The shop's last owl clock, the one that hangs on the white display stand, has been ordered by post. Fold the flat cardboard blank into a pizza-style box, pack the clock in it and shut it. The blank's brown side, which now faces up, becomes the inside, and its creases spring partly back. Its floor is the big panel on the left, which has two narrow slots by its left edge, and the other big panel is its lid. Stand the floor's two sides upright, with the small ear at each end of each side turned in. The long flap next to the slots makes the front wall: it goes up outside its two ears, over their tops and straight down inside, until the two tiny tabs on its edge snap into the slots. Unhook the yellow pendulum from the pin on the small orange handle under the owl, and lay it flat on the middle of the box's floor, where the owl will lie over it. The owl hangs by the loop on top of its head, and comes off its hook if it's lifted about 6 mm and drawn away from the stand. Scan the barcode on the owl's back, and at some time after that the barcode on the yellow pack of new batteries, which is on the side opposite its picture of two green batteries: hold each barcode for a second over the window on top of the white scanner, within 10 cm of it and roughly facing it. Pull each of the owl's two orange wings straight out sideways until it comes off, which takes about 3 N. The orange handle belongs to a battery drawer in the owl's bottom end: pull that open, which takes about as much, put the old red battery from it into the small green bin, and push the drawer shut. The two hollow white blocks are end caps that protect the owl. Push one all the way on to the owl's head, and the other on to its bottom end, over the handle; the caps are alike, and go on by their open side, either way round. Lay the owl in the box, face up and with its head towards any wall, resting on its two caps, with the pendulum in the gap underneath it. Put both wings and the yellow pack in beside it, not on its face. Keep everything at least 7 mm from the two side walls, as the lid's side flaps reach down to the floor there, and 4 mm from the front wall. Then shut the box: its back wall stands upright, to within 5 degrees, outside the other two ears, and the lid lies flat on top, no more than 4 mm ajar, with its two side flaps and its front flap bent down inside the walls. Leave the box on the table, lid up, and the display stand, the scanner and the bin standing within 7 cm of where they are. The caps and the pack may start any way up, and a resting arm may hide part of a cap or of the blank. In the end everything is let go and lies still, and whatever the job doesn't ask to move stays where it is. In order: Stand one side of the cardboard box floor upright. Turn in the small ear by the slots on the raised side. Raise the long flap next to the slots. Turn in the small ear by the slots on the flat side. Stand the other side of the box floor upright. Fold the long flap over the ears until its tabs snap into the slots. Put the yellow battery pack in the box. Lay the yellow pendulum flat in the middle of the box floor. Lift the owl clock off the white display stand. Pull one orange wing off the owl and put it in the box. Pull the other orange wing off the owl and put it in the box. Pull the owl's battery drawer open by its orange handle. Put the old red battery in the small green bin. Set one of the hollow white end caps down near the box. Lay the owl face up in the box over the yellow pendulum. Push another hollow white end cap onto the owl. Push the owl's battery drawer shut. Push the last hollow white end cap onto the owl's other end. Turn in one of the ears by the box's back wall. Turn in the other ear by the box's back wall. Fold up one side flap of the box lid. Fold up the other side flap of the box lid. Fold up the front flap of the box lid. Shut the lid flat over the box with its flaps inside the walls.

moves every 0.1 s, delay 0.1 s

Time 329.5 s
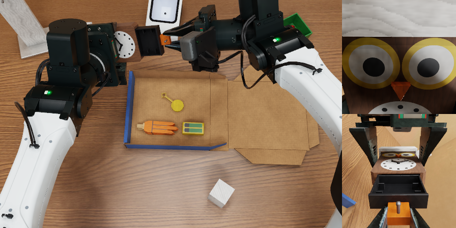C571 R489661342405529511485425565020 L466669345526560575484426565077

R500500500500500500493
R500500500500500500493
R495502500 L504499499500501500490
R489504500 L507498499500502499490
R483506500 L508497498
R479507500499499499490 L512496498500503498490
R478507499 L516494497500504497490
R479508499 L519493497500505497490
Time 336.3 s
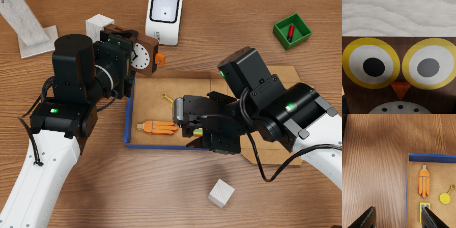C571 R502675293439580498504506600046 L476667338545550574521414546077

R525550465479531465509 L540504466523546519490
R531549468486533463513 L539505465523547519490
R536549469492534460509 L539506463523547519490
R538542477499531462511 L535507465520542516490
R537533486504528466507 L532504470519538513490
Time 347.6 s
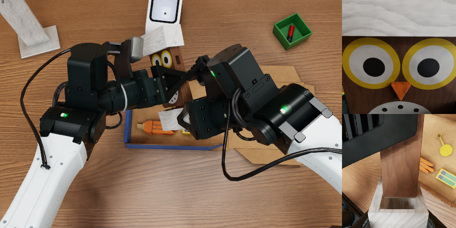C571 R500671306442579519577546544040 L494668323577546545558421481077

R501499501500500500490
hold
R500499500500500500504
R499498503
R499497507500500500490
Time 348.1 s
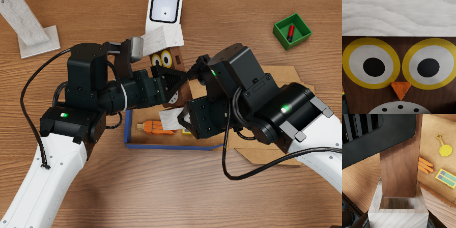C571 R500670306442579519577546543040 L494668323577546545558421481077

R497495511501501501490
R497494512502501501504
R496492515503501502500
R495490518505502502490
R495488521506503503490
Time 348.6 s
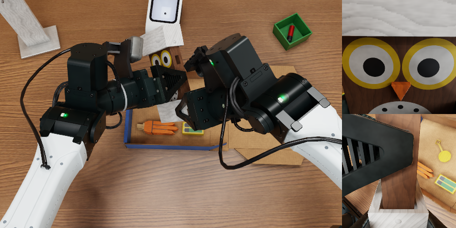C571 R499669311441578520577547543040 L494668324576546545559421481077

R495488520506503503504 L501499499
R496488519506503503500 L502499498
R497488518506503502508 L503499497
R498487516505502501500 L504499496499503499490
R499487515504501500500 L505499495499503499490
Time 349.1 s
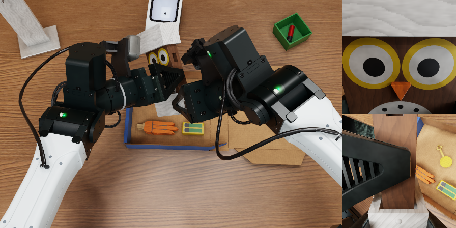C571 R497668313441578519577548543040 L493668325575546548560422482077

R499487515503501500500 L506499494499503498490
R499487514504501501500 L506499494499504499490
R499488514506502502500 L506500494499504499490
R500490511506503502500 L506499493500505499490
R501491508506503502500 L506500493500505499490
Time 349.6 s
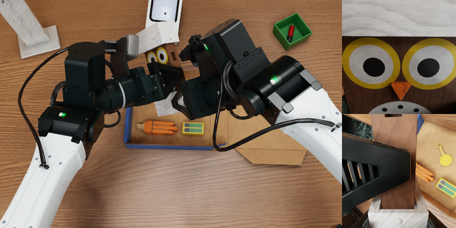C571 R497668313442579516577548543040 L492668325574546548560422483077

R502492507506503502500 L506500493500505499490
R502494504506503502500 L506500494500505499490
R503495501506503502500 L506500494500505499490
R504495499505503501500 L506499493499504499490
R504494500505503501500 L506498493500504499490
R503493502505503501500 L505497495500503499490
R503493503505504501500 L504497496501503499490
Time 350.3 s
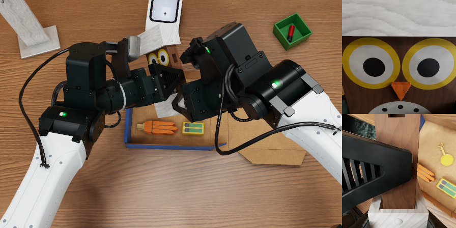C571 R498669312441579517576548544040 L493669325575547546560422483077

R503493503505504501500 L504497497
R503493503505504501500 L504497497
R503493504505504501500 L504497497
R503493505505503500500 L503497498
R502493505505503500500 L502498498
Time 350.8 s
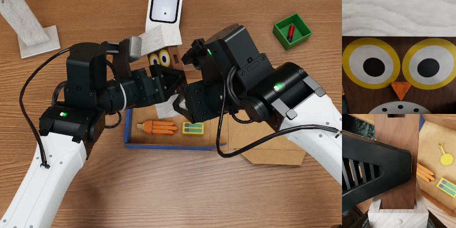C571 R498669312440578517576548543040 L493669324576547546559422482077

R502493505505503500500 L502498498
R502493505505503500522 L502498498
R502493506505503500522 L502498498
R502495502503502500511 L500498501
R497493499 L501498501
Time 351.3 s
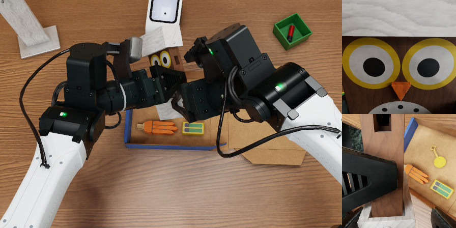C571 R499669314443579521578545543061 L494669324577546544558421482077

R497493499 L501498501
R497493499 L501498501
R508487490 L501498501
R519480480501500502500 L501498501
R530475475501502501500 L500499502
R536478473499503500500 L494500506501496502490
R547494485497510496500 L491501508501494502490
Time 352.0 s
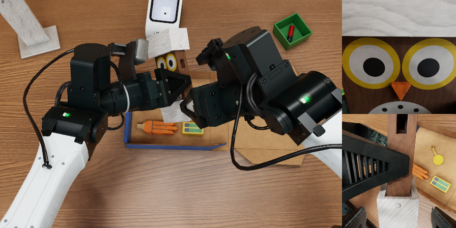C571 R507659308441577526578546542061 L496668322580545540556420479077

R556506495496516493500 L491501508501494502490
R565515503496522491500 L493509515505499512490
R569517506497525490500 L495518521509505522490
R571518505496527490500 L496526528514513533490
R572519505496527489500 L497528530519520539490
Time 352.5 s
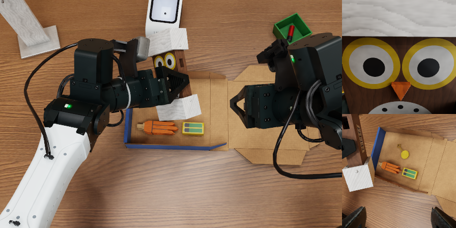C571 R532658309456580540590540518061 L494674326572558539569431477077

R573520504495528489500 L497528527520527541490
R573521504495528489500 L496528524520531541490
R573521503495528489500 L494529520518535539490
R572521502494527490500 L492529517516538538490
R572520501494527490500 L491529514513541536490
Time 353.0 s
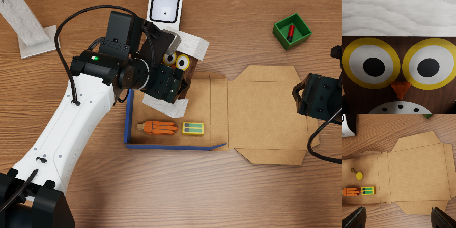C571 R562662314484584552593530480061 L493687332549584524576474440077

R572520501494527490500 L490528512510542535490
R563519501494523491500 L490526509507544533490
R555520500493520492500 L489525507504545531490
R533520498493512495500 L488523505502546529490
R517517496494506497500 L487523504500546527490
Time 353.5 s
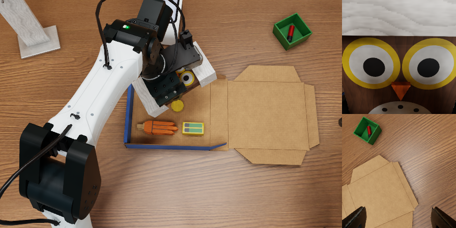C571 R586664316509585552585521452061 L490698333521598507537498407077

R505515495494502499500 L488525504499539522490
R503514496494501499500 L490527504498532517490
R503514496494501500500 L492530502499520512490
R502514496494501500500 L494531501499512508490
R502513496495501500500 L495532498499506505490
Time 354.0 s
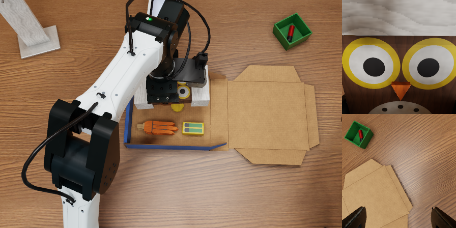C571 R587666316511586551585519450061 L489707335505600503501503400077

R501508496497500500500 L494536493496503505490
R500504498 L494536490495501505490
L494533491495500505490
L495531491496500504490
L495530491496500504490
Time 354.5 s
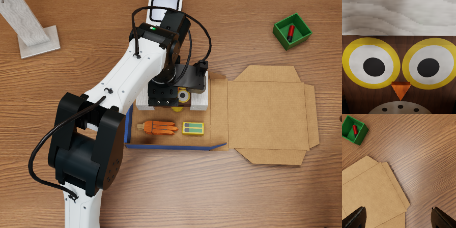C571 R588668315511587548584518449061 L488716336504600503498503400077

L495525490496500504490
L494518490495500504490
L495513491496500504490
L495511492496500504490
L495511492496500504490
